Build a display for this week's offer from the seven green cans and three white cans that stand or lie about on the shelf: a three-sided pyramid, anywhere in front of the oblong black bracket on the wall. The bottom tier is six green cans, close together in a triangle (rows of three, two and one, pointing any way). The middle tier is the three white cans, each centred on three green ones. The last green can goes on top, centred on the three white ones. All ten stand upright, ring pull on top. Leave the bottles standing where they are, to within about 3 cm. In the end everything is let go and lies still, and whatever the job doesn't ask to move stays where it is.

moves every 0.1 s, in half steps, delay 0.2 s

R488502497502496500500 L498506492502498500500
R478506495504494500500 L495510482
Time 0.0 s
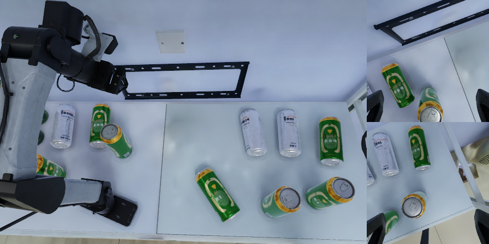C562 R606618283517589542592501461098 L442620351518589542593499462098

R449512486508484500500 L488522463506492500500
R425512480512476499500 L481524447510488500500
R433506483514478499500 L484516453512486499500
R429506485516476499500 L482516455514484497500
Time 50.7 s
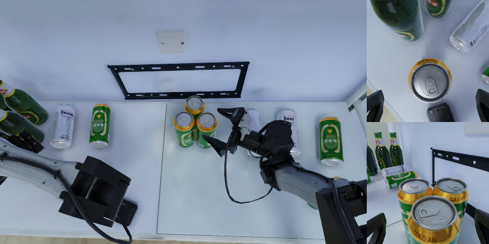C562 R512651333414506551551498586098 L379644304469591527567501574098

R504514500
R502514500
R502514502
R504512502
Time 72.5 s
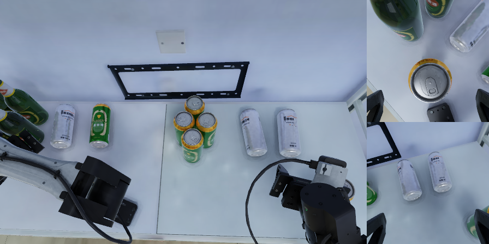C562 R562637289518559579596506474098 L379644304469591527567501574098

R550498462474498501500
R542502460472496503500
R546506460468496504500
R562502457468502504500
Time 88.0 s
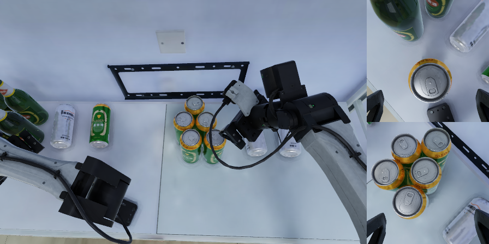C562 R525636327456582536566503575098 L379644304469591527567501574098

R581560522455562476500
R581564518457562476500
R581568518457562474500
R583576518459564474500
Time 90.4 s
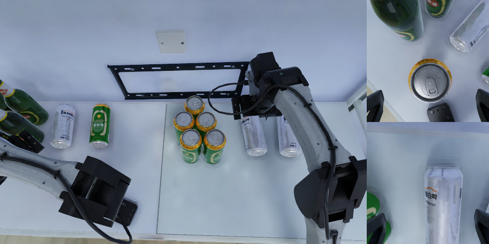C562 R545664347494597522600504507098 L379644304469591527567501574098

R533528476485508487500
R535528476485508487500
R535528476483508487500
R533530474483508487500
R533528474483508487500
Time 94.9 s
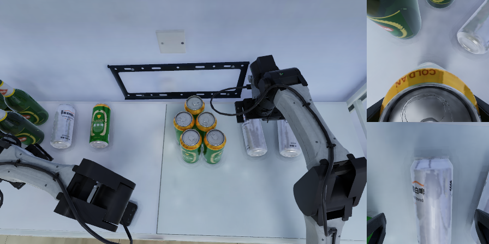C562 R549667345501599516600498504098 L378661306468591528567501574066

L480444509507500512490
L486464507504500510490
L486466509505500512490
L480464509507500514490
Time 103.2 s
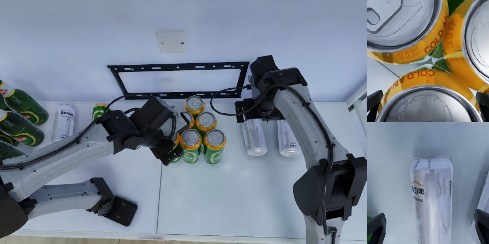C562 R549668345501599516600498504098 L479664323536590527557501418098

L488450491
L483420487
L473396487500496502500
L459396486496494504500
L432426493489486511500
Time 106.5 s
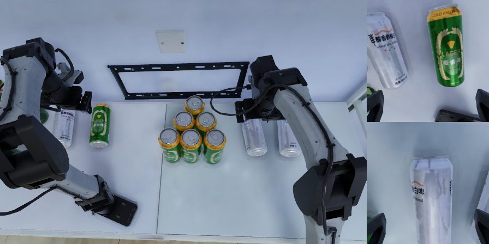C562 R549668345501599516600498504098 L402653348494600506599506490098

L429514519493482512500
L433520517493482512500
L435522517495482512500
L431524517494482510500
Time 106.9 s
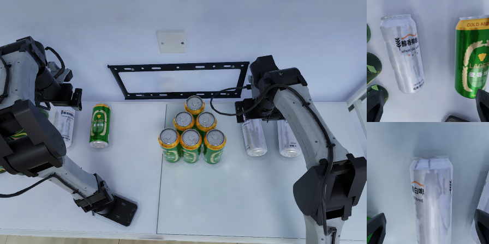C562 R549668345501599516600498504098 L392656352489599503599511499098

L443520513494484508500
L458522508496490508500
L472522505498492506500
L476526501496494504500
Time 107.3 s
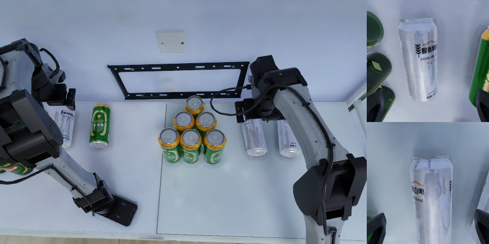C562 R549668345501599516600498504098 L383661355485599500599515506098

L480534495494494502500
L484536491492494500500
L488530491492496500500
L490526490494496500500
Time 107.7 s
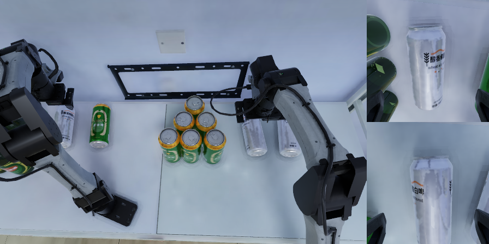C562 R549668345501599516600498504098 L381663356483599501598517508098

L490528490494496500500
L491530488492496500500
L491528488492498500500
L491522488492498500500
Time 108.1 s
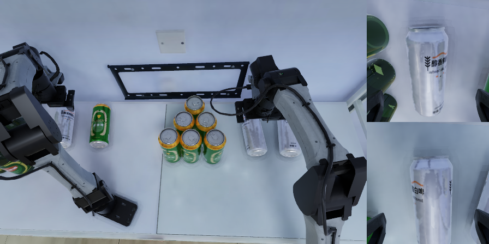C562 R549668345501599516600498504098 L380666357482598501598517509098

L493518488492498498500
L493514488492498498500
L493514486492498498500
L495512486492498498500
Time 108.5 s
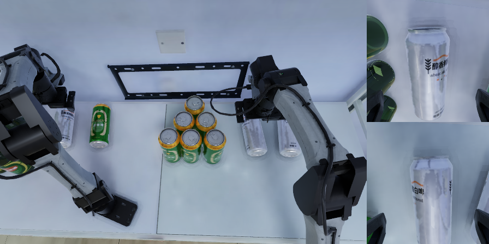C562 R549668345501599516600498504098 L379667357482598501598518509098

L495512486492498498500
L495512488492498498500
L495512486492498498500
L495512488492498498500
L495512486492498498500
L495512486492498498500
L495512488492498498500
L497512488492498498500
L497512488492498498500
L497512488492498498500
L497512488492498498500
L497512488492498498500
L497510488492498498500
L498506490
L498502492
L500498494
L500498494
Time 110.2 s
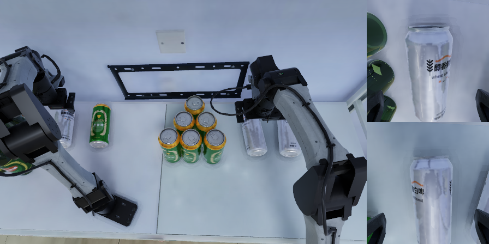C562 R549668345501599516600498504098 L379669356482598499598518509098

L500498494
L500498494
L500498494
R500508506504500502500 L500498494
R499516514506498502500 L500498496
R503542514506498502500
R507556514508498502500
R506570510506498502500
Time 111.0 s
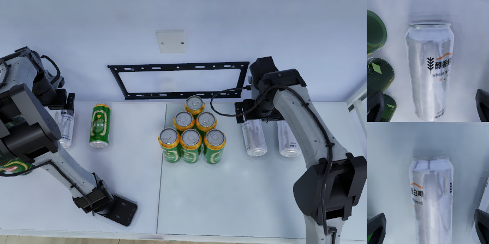C562 R549670345501599516600498503098 L379669355483598498598517509098

R503560514508498502500
R497540520510498504500
R495536518508498502500
R496532510
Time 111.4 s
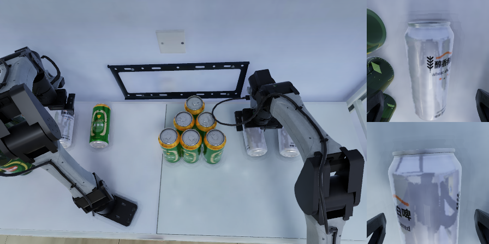C562 R551682344502599513600498503098 L379669355483598498598517509098

R498532500
R498528498498496500460
R498520498498496500460
R498512502500498502460
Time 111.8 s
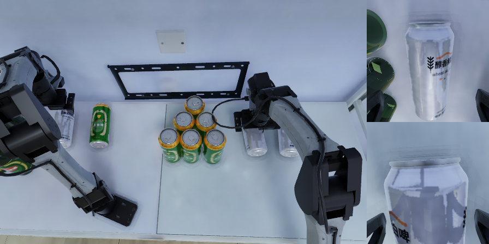C562 R551685345502599516600498503089 L379669355483598498598517509098

R498510502500498500460
R498510502500498500460
R498510502500498500460
R497486512508498502490
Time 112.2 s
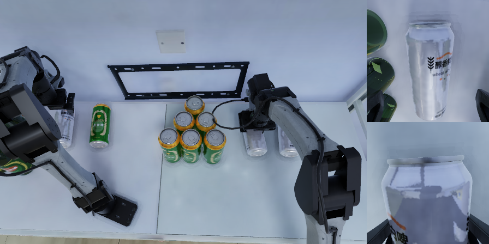C562 R551686345501599515600498503066 L379669356483598498598517509098

R495462522514498503490
R495442520514498503490
R495422518514498503490
R495404518514498503490
R495392518514498503490
R495408514512498503490
R496430508510498502490
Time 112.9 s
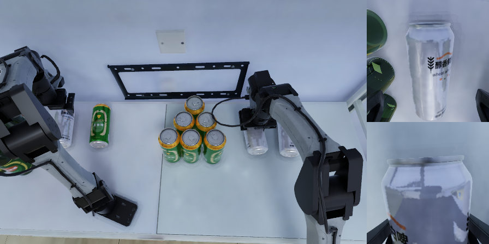C562 R551682346501599516600498503066 L379669356483598498598517509098

R498450502508498502490
R498458502508498502490
R496456508510498502490
R496456510512498503490
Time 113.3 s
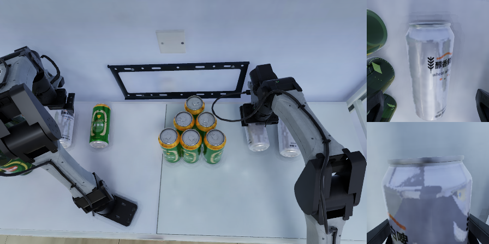C562 R551677346501599516600498503066 L379669356483598498598517509098

R497456512512498503490
R497456512512498503490
R497456512512498503490
R493446514518496501490
R489436517522496501490
R479412523536494500490
R469386528550492498490
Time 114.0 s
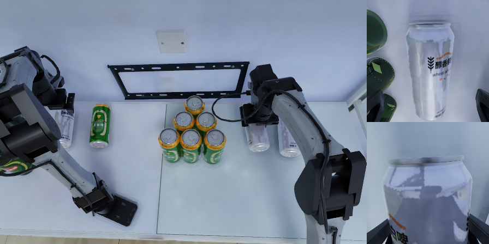C562 R551677346501599516600498503066 L379669356483598498598517509098

R460350532564492497490
R460348538560492499490
R468366542552494501490
R472366543556496501490
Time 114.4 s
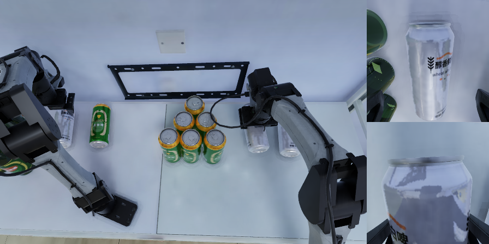C562 R549674345504597524600495505066 L379669356483598498598517509098

R470358538562496499490
R466334536574496496490
R464336536568494499490
R470350542560496503490
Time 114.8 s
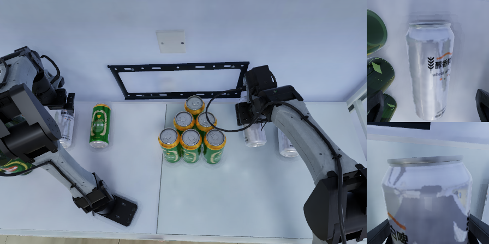C562 R546667347504592538600493506066 L379669356483598498598517509098

R472342543564498503490
R470334538570498501490
R475346531564500501490
R475354531556498503490
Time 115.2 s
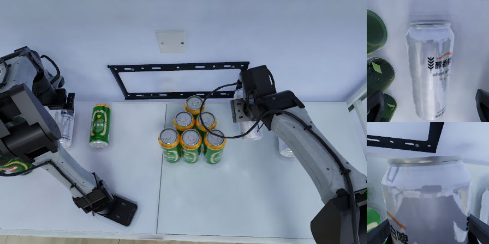C562 R542657348504585552599490508066 L379669356483598498598517509098

R470330534566500505490
R479346531560502505490
R483356527554502505490
R475332525566500507490
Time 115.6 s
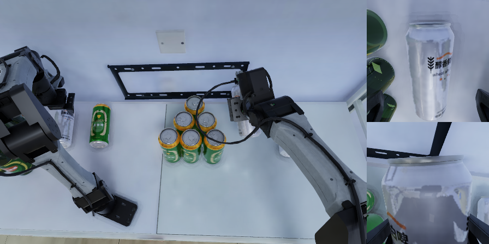C562 R539652349506579561599487508066 L379669356483598498598517509098

R481342525562502507490
R483350523556502507490
R487356525551502510490
R479330523565502511490
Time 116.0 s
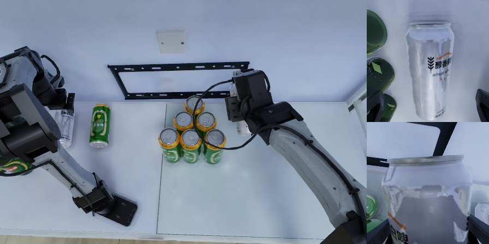C562 R537648349506573568598484508066 L379669356483598498598517509098

R481334521563502511490
R481338519559502511490
R485346521553502511490
R479324517565504511490
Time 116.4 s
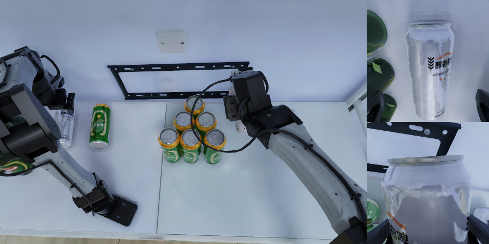C562 R535644349506569573598483507066 L379669356483598498598517509098

R481330515563504511490
R483334515561502513490
R489344515555502513490
R497354514549504514490
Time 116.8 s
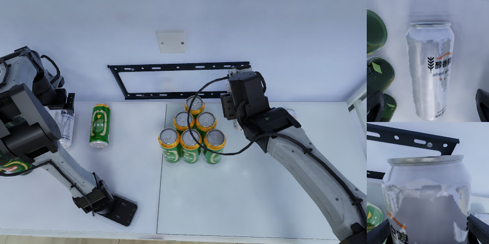C562 R533641350506563577598482507066 L379669356483598498598517509098

R484328507563506515490
R484330507563506515490
R484332507561504515490
R490338508555504517490
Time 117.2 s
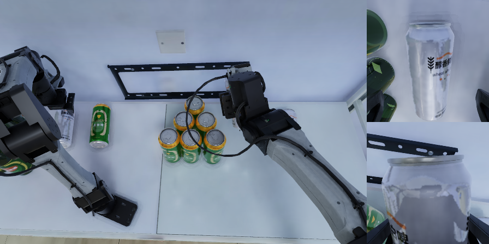C562 R532638350507560580598481506066 L379669356483598498598518509098

R498348510551504516490
R500354508549504516490
R500356506547504516490
R486324501563506517490
